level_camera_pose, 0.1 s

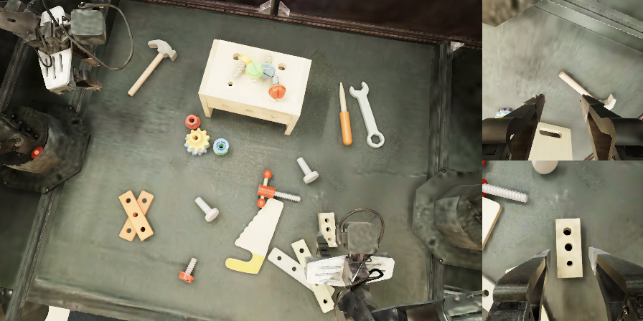R 187 654 -12, -3 79 61, 100 0 5, 42. L -299 579 312, 30 95 6, -18 0 98, 42. Camera 695, 0 98 22, 100 0 0
R547663247497579561600500505042 L425645328530595506482500598042

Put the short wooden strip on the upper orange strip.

R547665247498579561600500505042
